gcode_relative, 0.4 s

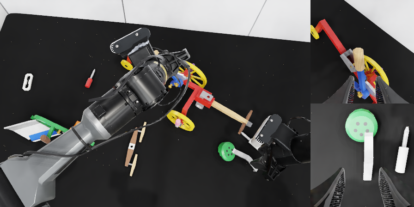R 262 -254 83, 1 36 -93, 83 -53 -19, 38. L 429 9 215, 64 -10 -77, 38 -83 42, 23. Camera 103 -8 800, 36 3 -93, 9 -100 0

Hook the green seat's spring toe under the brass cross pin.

T1 G91 G1 X0.1 Y-4.0 Z-3.2 A-0.7 B0.6 C-0.3 S39.0
T2 G91 G1 X0.0 Y0.0 Z0.0 A0.0 B0.0 C0.0 S22.5
